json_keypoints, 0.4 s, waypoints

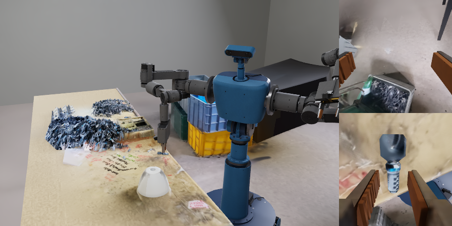R 434 -266 34, 1 -1 -100, -92 -39 0, 25. L 371 488 361, 67 0 -74, -38 -86 -35, 68. Base. Camera 1741 609 815, -79 -51 -34, -54 84 0
{"right": {"points": [432.7, -265.3, 153.5, 454.1, -257.5, 33.6, 413.0, -274.8, 33.4]}, "left": {"points": [290.9, 487.5, 450.4, 354.5, 449.9, 346.1, 388.1, 525.3, 376.5]}, "base": [0.0, 0.0, 0.000]}

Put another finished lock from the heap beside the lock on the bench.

{"right": {"points": [434.3, -267.8, 195.6, 455.1, -260.1, 75.7, 415.1, -277.3, 75.6]}, "left": {"points": [291.1, 487.4, 450.4, 354.7, 449.8, 346.1, 388.3, 525.2, 376.5]}}
